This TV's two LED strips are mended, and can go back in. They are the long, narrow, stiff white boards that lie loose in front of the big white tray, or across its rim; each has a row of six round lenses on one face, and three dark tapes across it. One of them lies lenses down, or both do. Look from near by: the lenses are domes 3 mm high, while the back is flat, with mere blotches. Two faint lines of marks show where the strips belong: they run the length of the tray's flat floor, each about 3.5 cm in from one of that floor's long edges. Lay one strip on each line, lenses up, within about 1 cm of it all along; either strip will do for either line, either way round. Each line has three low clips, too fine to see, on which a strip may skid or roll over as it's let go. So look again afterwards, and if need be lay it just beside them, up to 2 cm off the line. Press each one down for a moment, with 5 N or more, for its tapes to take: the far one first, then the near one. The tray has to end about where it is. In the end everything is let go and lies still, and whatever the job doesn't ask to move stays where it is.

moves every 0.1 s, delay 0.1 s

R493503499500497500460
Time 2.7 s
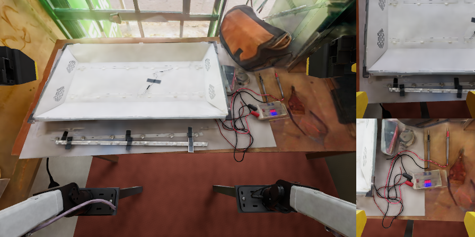C567 R587564312499588547600501501094 L414562308499587549600502499094

R486507497500494500460
R472513494500489500460
R460514491502484499469
R446517486503478499481
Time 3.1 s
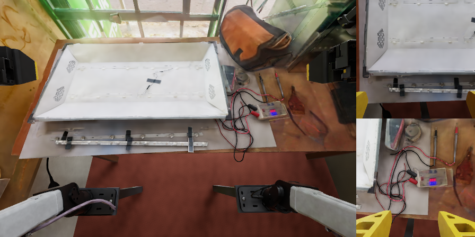C567 R581569311495590544600502508037 L414562308499587549600502499094

R438521483503475500495
R433526482502473500500
R432529482501473500500
R432530481501473500500
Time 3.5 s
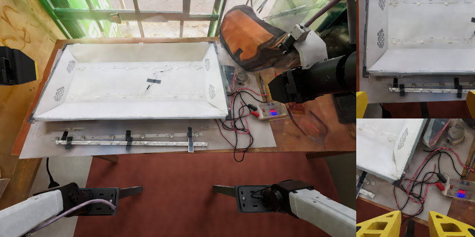C567 R562577308483589543594501535025 L414562308499587549600502499094

R433530481501473500500
R433529481501473500500
R433530482501473499500
R432535482499473498500
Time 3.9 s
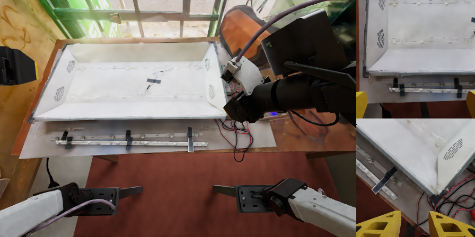C567 R533589302468588534574501568025 L414562308499587549600502499094

R432537482499472498500
R432536482500471498500
R432536481500469498500
R432536479500468499500
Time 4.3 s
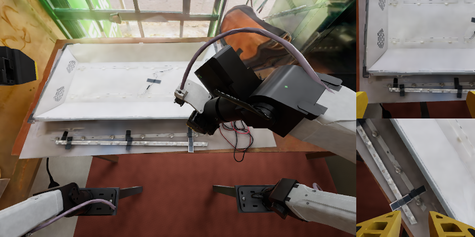C567 R509601297461589524550499586025 L414562308499587549600502499094

R431533480500468500500
R435526483501470502500
R438520486501473504500
R452516489501478505500
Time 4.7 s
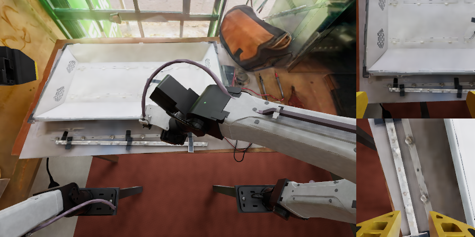C567 R491615291460591511526500597025 L414562308499587549600502499094

R461514491501483505500
R474508493501488504500
R481503495501492504500
R485497497501494504500
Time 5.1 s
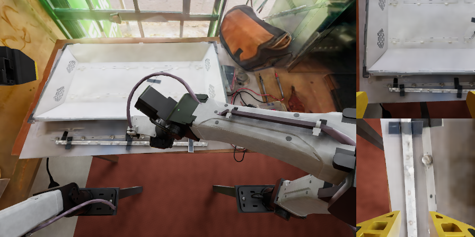C567 R480624289459591504509500600025 L414562308499587549600502499094

R487494498501495504500
R489495497500496504500
R489494497500496504500
R489494497500496504500
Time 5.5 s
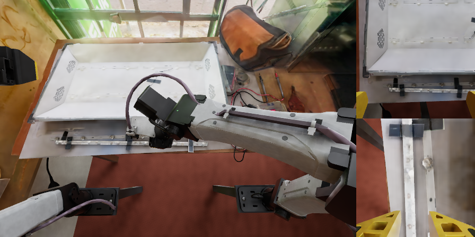C567 R479625289458591504507499600025 L414562308499587549600502499094

R490495497500497503500
R491495497500497503500
R493496498
R495497500
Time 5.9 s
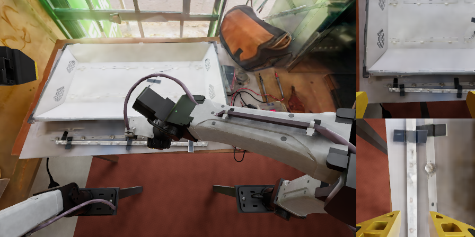C567 R478624288456590502505500600025 L414562308499587549600502499094

R497498501
hold
hold
hold
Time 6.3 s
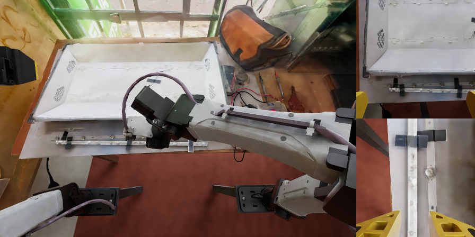C567 R477623288455589502504500600025 L414562308499587549600502499094

R500504500
R500509499
R501519497
R505530495
R510540492497500495500
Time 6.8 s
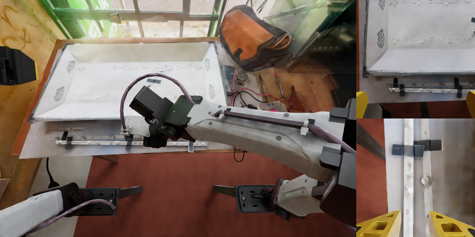C567 R473624289451587504504497600025 L414562308499587549600502499094

R514545491496501494500
R513538491497501495500
R513531492497501495500
R511523493498501496500
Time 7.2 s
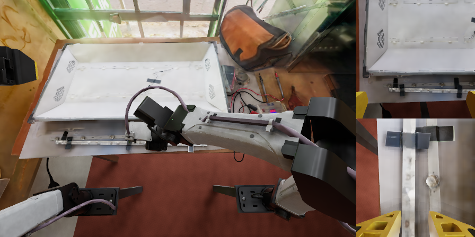C567 R474634288452588503503498600025 L414562308499587549600502499094

R511518494498501496500
R512515494498501496500
R512513494498501496500
R512513495498501496500
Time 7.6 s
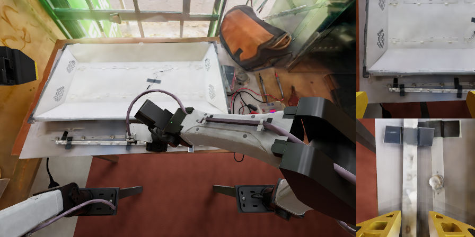C567 R474636288452588503503498600025 L414562308499587549600502499094

R512512495498501496500
R512512494498501496500
R509509496498501497500
R505505498
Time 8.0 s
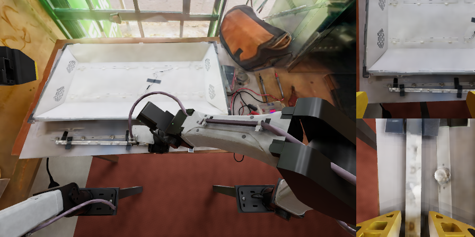C567 R475638287454589502503499600025 L414562308499587549600502499094

R504504499
R504504499
R504504499499501499475
R504504499499501499475
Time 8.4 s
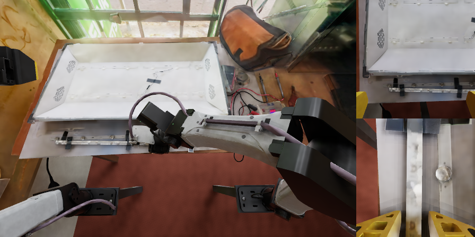C567 R475638287454589501503500600019 L414562308499587549600502499094

R504503500500501498487
R504503501500501498487
R504503501500502498487
R504499501
R504495501
R504483501
R503471502
R501450503
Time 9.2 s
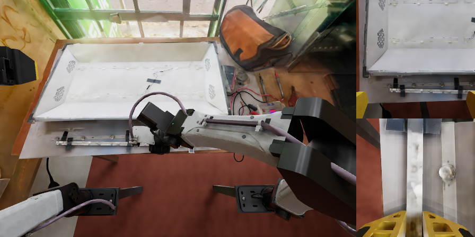C567 R477638286456590500503502600014 L414562308499587549600502499094

R495431506504501503490
R490417511505504508490 L504498505501501496460
R485410516506506512490 L509496511501501491460
R486413520504513516490 L519492522502502482476
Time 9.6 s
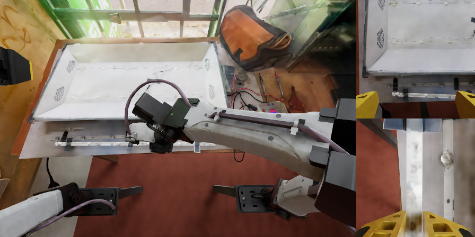C567 R479626284461592497504505600014 L415562308500587549600501499064

R489421523503519519490 L526486531504503475493
R493434526498528523490 L537480541504504465500
R495442531495534526490 L544477547503505457500
R500451531491537529490 L550474553502506451500
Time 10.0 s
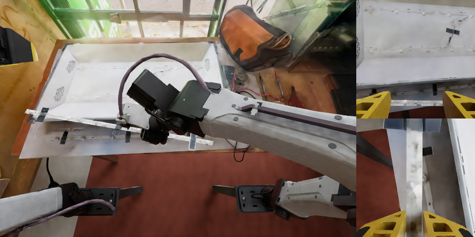C567 R475607291446584508521505598014 L422560319522585549597478495049

R505462527486538529490 L554472553500507448500
R506466526482537530490 L556469551497508447500
R506465527480536532490 L556467548495509447500
R506463528479533535490 L556471540495510453500
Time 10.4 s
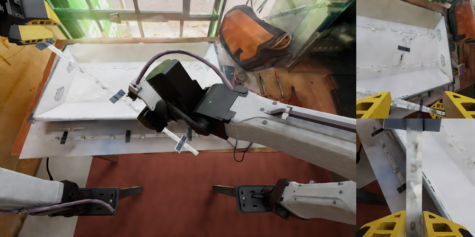C567 R474599300430568523548521585014 L432556335555569546580441493049

R507462528478531537490 L552476533495510458500
R507463527476528538490 L547484520495508467500
R507464526475525539490 L543492511493507473500
R507464527475522541490 L539508498490505481500
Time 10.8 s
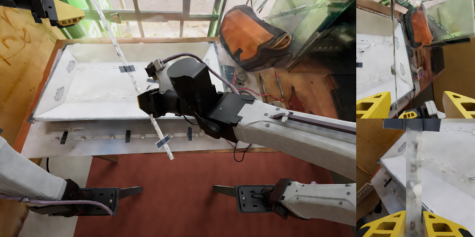C567 R474591312418540540557558558014 L449553351583540539548414487049

R508467528474519541490 L536513489491503488500
R507474530473515541490 L533511483494502492500
R506483531472511541490 L531507482496501494500
R506487532471507540490 L527507485496501496500
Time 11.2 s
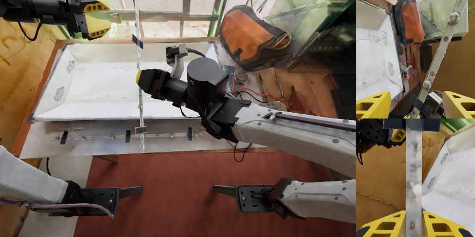C567 R475578321414507551529588537014 L460561352588533535538408490049

R506486532472504540490 L523510488496500497500
R506485529476502537490 L517508491497499498500
R505483527479501534490 L512504492497499499500
R504481524484501527490 L507497493
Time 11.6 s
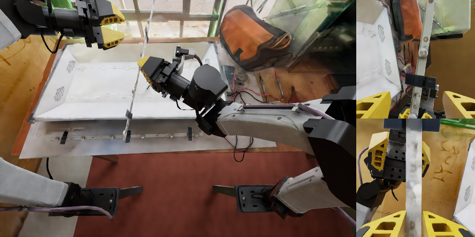C567 R475577329417485554492599514014 L466567350589532533536407493049

R504476522489502523490 L504492494
R505475517494502516490 L503490494
R505478514497503511490 L503490494
R505479511500503507490 L504490494
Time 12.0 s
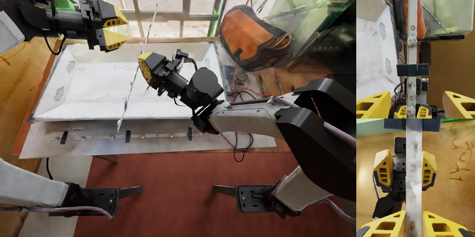C567 R475576332420478556474597502014 L467568350588533533537407495049

R505480511502503506490 L504490494
R505480510502504505490 L503491495
R505480510503504505490 L502495497
R504483508502503504490
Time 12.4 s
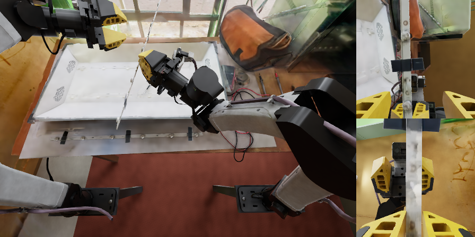C567 R475574333421476557471596500014 L468566348589532534536407493049

R503489505502502502490
R502493502
R501496500
R500497499
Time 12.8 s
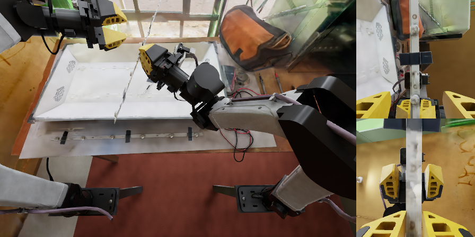C567 R476572335423473558469595502014 L468566348589532534536407493049

R500497499
R500497499
R500497499
R500497499
R500497499
R500498499
R500498499
R500498499
R500498499
R501498499
R501498500
R500498499
R500498499
hold
L504502500
L507504500
L515508499499502500500
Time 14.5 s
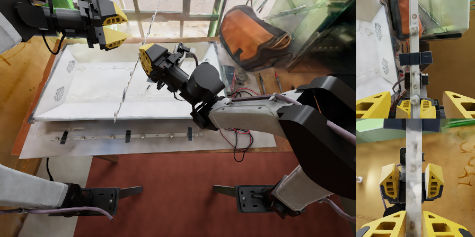C567 R476572335423473558469595503014 L469566348589531533536407492049

L520510499
L524512499498501501500
L524515500496500501500
L518513501496499502500
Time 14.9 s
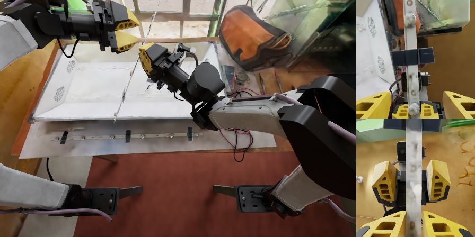C567 R476571335423473558469595503014 L475567347591530530534407489049

L512513503496498502500
L506512504497497502500
L504511505498496502500
L501510505498497502500
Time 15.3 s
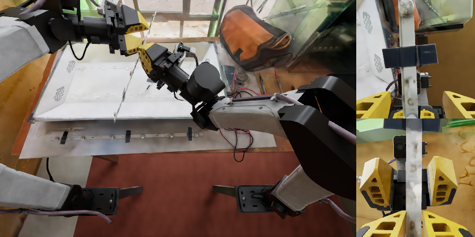C567 R476571335423473558469595503014 L482569346591530528534407490049

L499507505498497502500
L498506505499497502500
L498506505499497502500
L498505504499497502500
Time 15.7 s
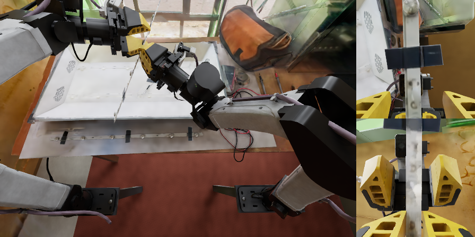C567 R476571335423473558469595503014 L482570346591531528535407491049

L498505504
L499505503
L499504502
L499503502
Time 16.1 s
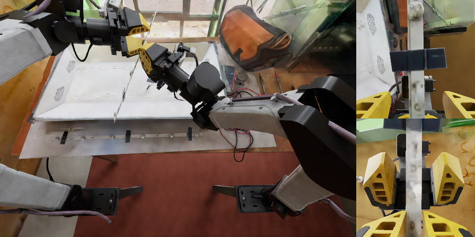C567 R476571335423473558469595503014 L482571347590532530536407492049

hold
hold
hold
L500501500499501499460
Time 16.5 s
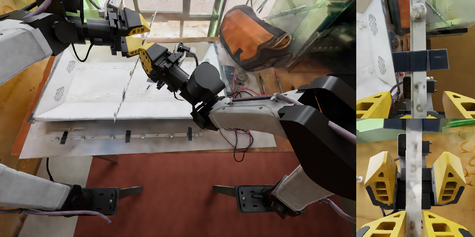C567 R476571335423473558469595503014 L482571347589533530537407492049

L500501500499501499460
L500501500500501499474
L500501500499500500487
L500501500499500500488
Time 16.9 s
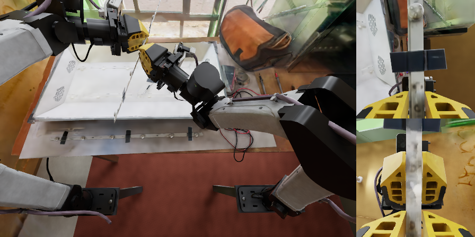C567 R476571335423473558469595503014 L482571347590532530536407492013

L500501501500500500488
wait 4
R500499500500500501535
R500500500500500501535
R500500500500500500524
R500502501 L500496499
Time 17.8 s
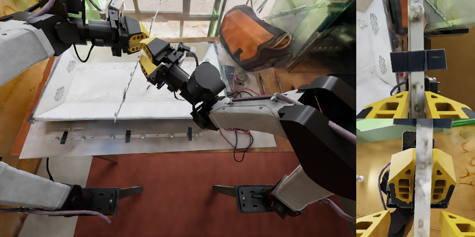C567 R477571335423472558468595503047 L482573347590533530536407494013

R500502501 L500495498
R500502500 L500495498
R501503498 L500495498
R503504497 L500495498
R513507492 L500495498
R522510486499501498500 L500495498
R534515481499504492500 L498497501504501502490
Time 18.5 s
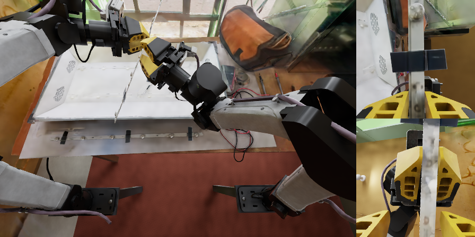C567 R478570334424471558468594504047 L482573347590533530536407494013

R541517480500507488500 L495498503508502505490
R549514480502511481500 L490502508515503510490
R553514482503514475500 L486502516522504515490
R555508487505517470500 L481507524530507521490
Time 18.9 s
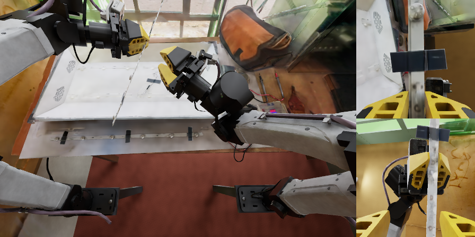C567 R490572328425479562477597504047 L481574346589536528540409490013

R555503491508519467500 L476516531534509526490
R555502494508518464500 L472527534537512530490
R555505496507517462500 L471531535538515532490
R555504498505515461500 L470534535538519534490
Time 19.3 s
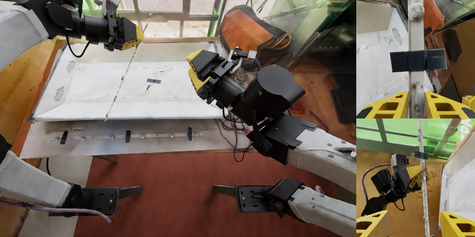C567 R511572322434507575517598506047 L475577352582548532557429459013

R554494499505513461500 L470535534537521535490
R556485499505510461500 L470539533535525535490
R558484499503507460500 L470541532533527535490
R561487499499503459500 L469545532531530535490
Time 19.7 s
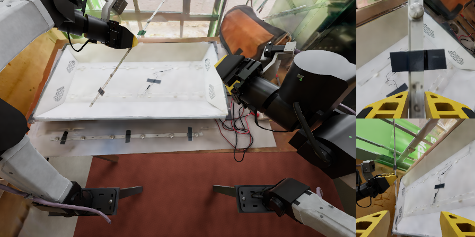C567 R531572319453535581557582498047 L468587360572562533561467428013

R562489499496500458500 L469548530528532535490
R563489498492495459500 L469551529525534533490
R563490497488491459500 L469553528522535532490
R562494498483486462500 L472554526519532529490
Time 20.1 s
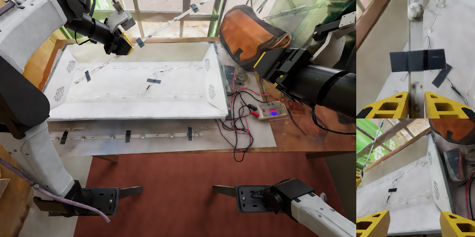C567 R557567315478559578585550485047 L461601367560575529539505408013

R560496498480482465500 L474554523516530525490
R553496500481480471500 L479552519511523520490
R545497502482479476500 L482550516508518515490
R533500504486481483500 L486544513504511510490
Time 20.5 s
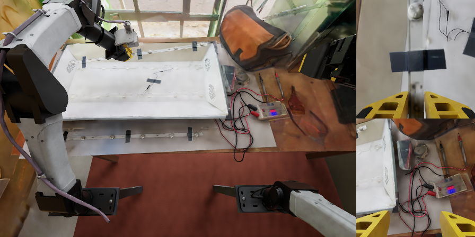C567 R577564311495579561597518483047 L456614373551582526510524403013

R524503505488483488500 L490537511502506506490
R512506505492488493500 L492528509501502503490
R504507506495491497500 L493523507
R500509505496495499500 L494520503
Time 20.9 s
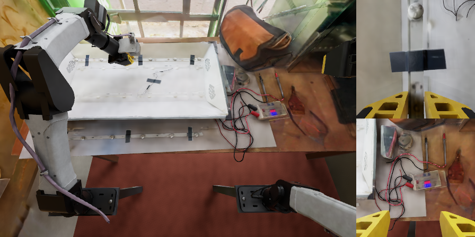C567 R587562311501586551600502496047 L454624376547585525498529404013

R499509505496497501500 L494521500496499501490
R499510505495498502500 L494521499495499501490
R499510505495499502500 L494520499496499501490
R499508504496499502500 L494517499496499500490
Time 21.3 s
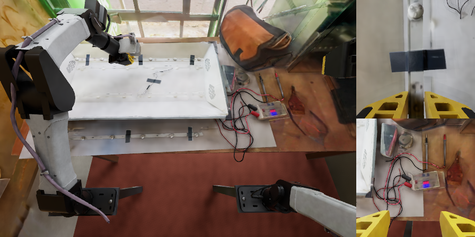C567 R587562311500587549600500500047 L454625377547585526497531405013

R499504502 L494514499497499500490
L495513500497499500490
L497508500
L499502500
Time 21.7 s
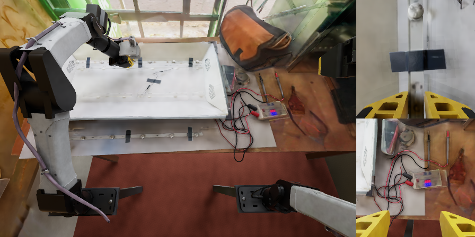C567 R587564312499588547600501501047 L453629376546585524498528404013

L500497501
L500495502
L500495501
L500497501
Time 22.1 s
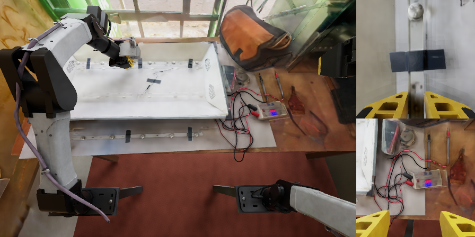C567 R587564312498588547600501501047 L452630377546586524498528404013

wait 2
L500501500
L500502500
L501506499
L501510499
L501514498499500499490
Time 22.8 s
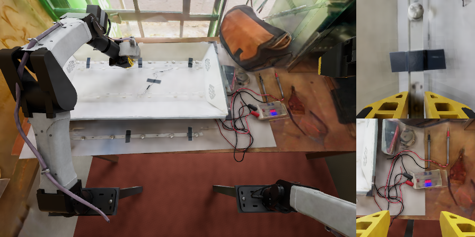C567 R587564312498588547600501501047 L452629377546585524498528404013

L501518495497500499490
L501517495497500499490
L501518495496500499490
L502517494496500499490
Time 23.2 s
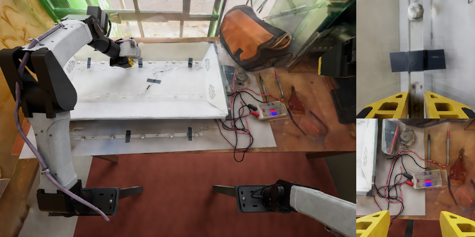C567 R587564312498588547600501501047 L452630378546585526498530405013

L501515495497500499490
L502513495497500498490
L501512495497500499490
L502512494497500499490
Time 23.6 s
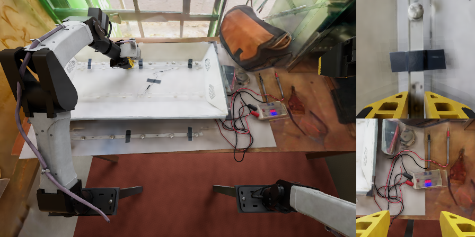C567 R587564312498588547600501501047 L452632378546585525498529404013

L502510495497500499490
L501507497
L501503499
hold
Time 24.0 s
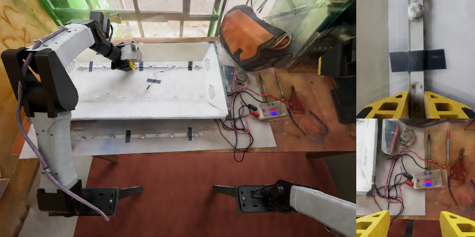C567 R587564312498588547600501501047 L452635377547585523498527404013

hold
L500500500500499500520
L500500500500499500520
L500501498499499500514
